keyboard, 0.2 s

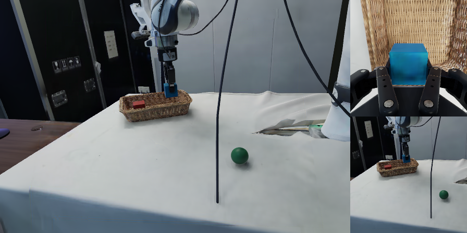R -39 244 913, 0 100 1, -16 -1 99, 50. Camera 350, -3 38 93, 100 9 0

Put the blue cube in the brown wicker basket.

> a4 f20 w14 x39
